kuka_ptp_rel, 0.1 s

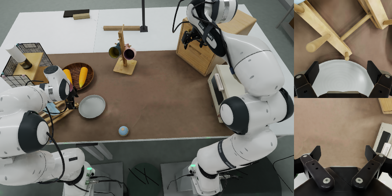R joints 2 0 4 -85 0 86 1, 550 -306 398, 1 5 -100, 14 -99 -5, 88. L joints 11 -10 -8 -150 -2 140 -82, 424 433 59, 1 1 -100, 100 -1 1, 88. Camera -140 -19 1028, 51 -3 -86, -5 -100 0

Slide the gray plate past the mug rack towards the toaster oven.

L: PTP_REL {A1 0.16, A2 1.32, A3 -0.14, A4 -0.31, A5 0.17, A6 1.65, A7 -0.23}
